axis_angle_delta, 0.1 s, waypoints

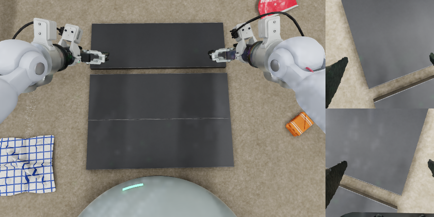R 584 -276 72, 50 25 -83, 23 -96 -14, 101. L 614 147 73, 46 -32 -83, -38 -92 15, 101. Camera 287 -38 732, 17 -3 -99, -9 -100 2

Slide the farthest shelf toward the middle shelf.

right position: 0.1 0.1 -3.0; rotation: -0.93 -0.23 -0.29 0.2
left position: 0.2 0.0 -2.9; rotation: 0.75 -0.49 0.45 0.3
